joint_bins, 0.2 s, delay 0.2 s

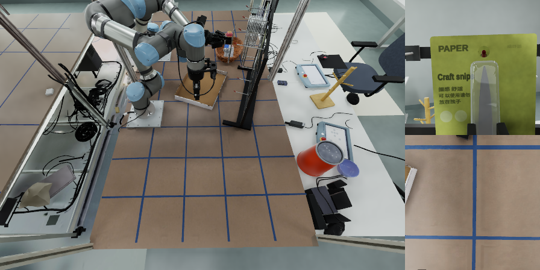R joints 53 -103 99 -87 -89 -37, 402 -504 357, 0 0 -100, 1 -100 0, 88. L joints -140 -129 -70 18 127 -1, 575 -264 490, 98 -22 -1, -22 -98 0, 17. Camera 433 -1113 997, -1 48 -87, 100 -1 -1

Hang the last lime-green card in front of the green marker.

128 128 128 128 128 128 255 129 126 131 127 127 128 0
